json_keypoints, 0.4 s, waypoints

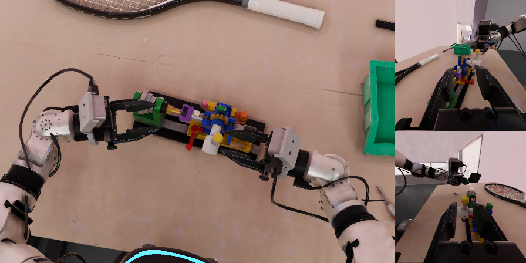R 298 -26 138, 9 100 -2, 100 -9 -1, 28. L 311 113 145, 35 -94 3, -94 -35 2, 38. Camera 81 -19 936, 27 6 -96, 22 -98 0
{"right": {"points": [287.6, -145.6, 140.7, 274.8, -24.0, 138.4, 322.1, -28.3, 137.9]}, "left": {"points": [269.4, 225.7, 141.4, 284.0, 103.2, 145.2, 338.7, 123.5, 144.2]}}

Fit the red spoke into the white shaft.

{"right": {"points": [273.1, -201.8, 148.4, 264.8, -79.4, 135.1, 321.3, -89.4, 132.0]}, "left": {"points": [269.4, 225.7, 141.4, 283.7, 103.0, 145.2, 339.1, 123.7, 144.3]}}
